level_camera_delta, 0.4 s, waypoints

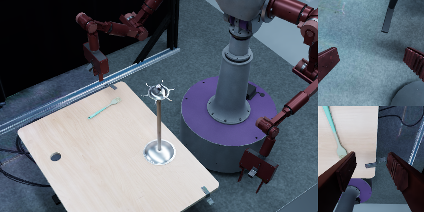R -298 1534 1634, 0 100 0, -58 0 81, 43. L 428 1837 1203, -31 88 -37, -77 0 64, 92. Base. Camera 1654, 0 73 68, 100 0 0

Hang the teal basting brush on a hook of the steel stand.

R500500500500500500499 L500500500500500500500 B521500521
